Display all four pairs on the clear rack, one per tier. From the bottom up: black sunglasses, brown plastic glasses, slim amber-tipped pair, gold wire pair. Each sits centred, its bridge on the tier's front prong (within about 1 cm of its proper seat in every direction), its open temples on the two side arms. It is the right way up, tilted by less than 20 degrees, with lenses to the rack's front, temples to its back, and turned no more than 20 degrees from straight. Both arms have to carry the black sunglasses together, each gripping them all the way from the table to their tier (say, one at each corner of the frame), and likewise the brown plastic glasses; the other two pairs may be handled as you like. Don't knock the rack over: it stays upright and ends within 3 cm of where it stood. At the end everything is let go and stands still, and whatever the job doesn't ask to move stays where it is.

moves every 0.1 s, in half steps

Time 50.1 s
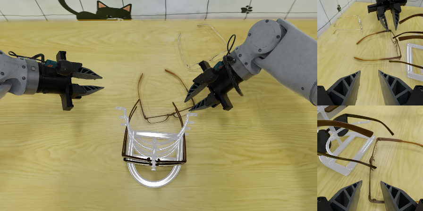C571 R517701319431563464464514592026e580618281 L464686329579559518522500402025e386608256

R493512490
R494512492
R494514492
R494516492e494496505
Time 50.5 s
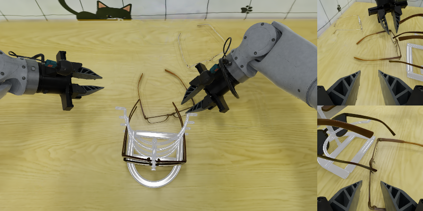C571 R515703317431563463464514592026e580618281 L464686329579559518522500402025e386608256

R494516492e495496504
R496508495
R497502499502500499490
R501502497502500499490
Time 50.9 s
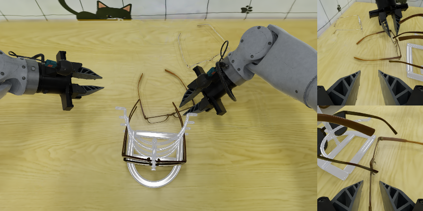C571 R514704317431563464464514592020e579618281 L464686329579559518522500402025e386608256

R504502498502498499493
R504504500
R504502500
hold
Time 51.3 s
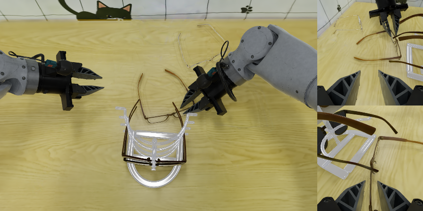C571 R515704317432563464463513592016e579618281 L464686329579559518522500402025e386608256

R502500499499500498484
R502502499499500498484
R500500500500500500495
hold
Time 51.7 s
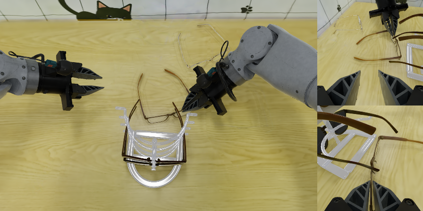C571 R515704317432563464463514592003e580618281 L464686329579559518522500402025e386608256

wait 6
R501500497508500503498
R502498495518500505498
R505498491526500507498
R505498488529500508498
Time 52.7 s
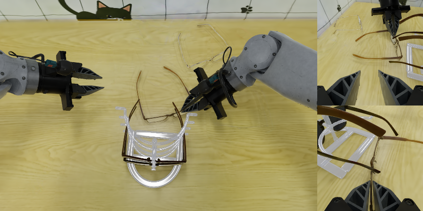C571 R514704316429565473463499593003e586616278 L464686329579559518522500402025e386608256

R507500488531500509498
R509500487534500510498
R508500485534500510498
R506502481534500510498
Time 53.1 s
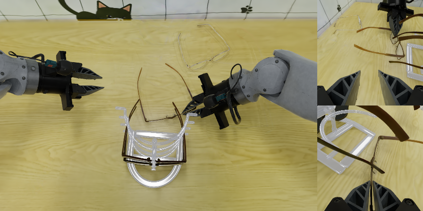C571 R515704315425565490464472589003e595613271 L464686329579559518522500402025e386608256

R504502485534500510498
R504504485532500511498
R503504487532500511498
R504504489534502510498e522514458
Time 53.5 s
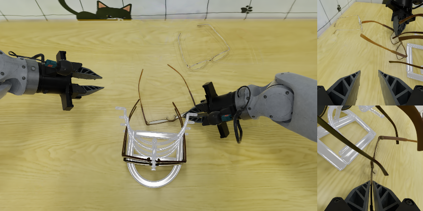C571 R515705314420560506466448578003e600614264 L464686329579559518522500402025e386608256

R502504495534502510498e516518461
R500506496529502510498
R494506514520500508498
R490504534509500505498
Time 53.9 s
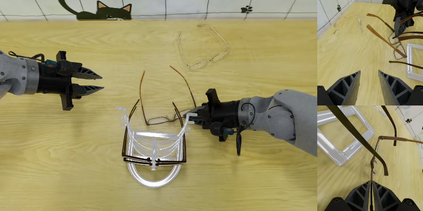C571 R515705315417553517470433567003e602617260 L464686329579559518522500402025e386608256

R490500543
R490500538
R490500543
R488498548
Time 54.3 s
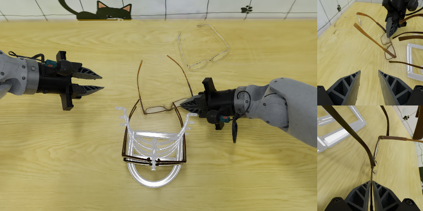C571 R513706323417553517470432567003e598618264 L464686329579559518522500402025e386608256

R513484545495502498498
R540468541490502498498
R559458529490504498498
R567460514491504495498e528476480
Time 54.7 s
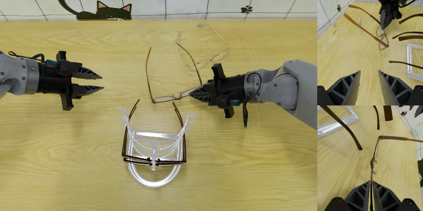C571 R521701328418556513468438571003e599615265 L464686329579559518522500402025e386608256

R560466504492502497498e526482476
R557468494491502500498
R560472482488502499498
R553474485492502497498
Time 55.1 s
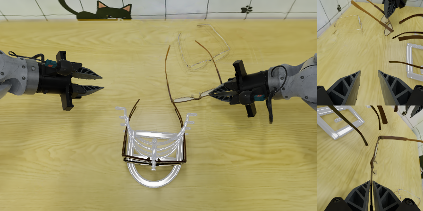C571 R533695325420559509467443576003e604611261 L464686329579559518522500402025e386608256

R549476478492500497498
R550474466490498498498
R546478471493498499498
R541476466493498499498
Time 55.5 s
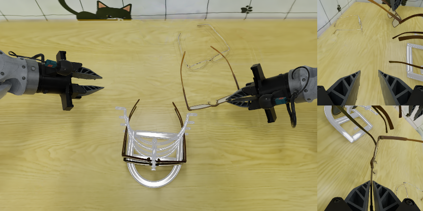C571 R542692319421561504464449578003e608606256 L464686329579559518522500402025e386608256

R541474457493496499498
R546472453493496499498
R542470448492496497498
R537468444492496497498
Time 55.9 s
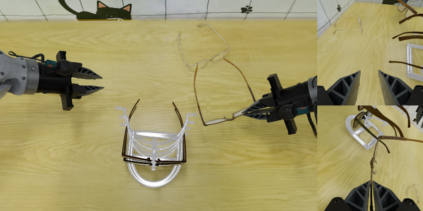C571 R551687308422563497460454579003e612601249 L464686329579559518522500402025e386608256

R534468443493496499498e518482451
R531470440493494499498e517482449
R525470437494494501498
R521470434494492501498
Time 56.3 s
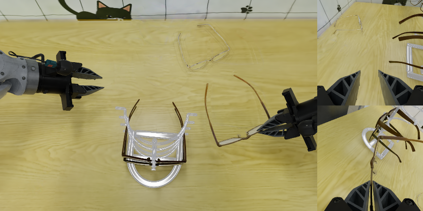C571 R557681296424564489455459579003e615597239 L464686329579559518522500402025e386608256

R517470434493492499498
R509472433495490498498
R505474433496490500498
R489476432496488500498
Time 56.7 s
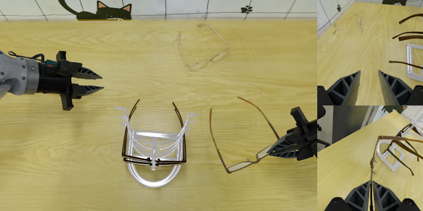C571 R558676282426564481448463577003e617592232 L464686329579559518522500402025e386608256

R475480432495486498498
R468482435495484498498
R464488449496486497498
R460492464497488499498
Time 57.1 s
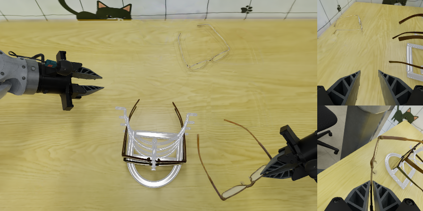C571 R552674271429565472440466573003e617590228 L464686329579559518522500402025e386608256

R462492472498490501498
R470496479497492499498
R477496485497494499498
R480498490
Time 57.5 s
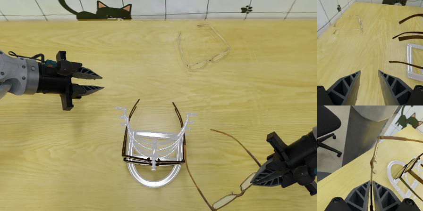C571 R547673267431565467437468570003e617590228 L464686329579559518522500402025e386608256

R480498492500496500498
R483498493
R484496495
R485498496500498500498
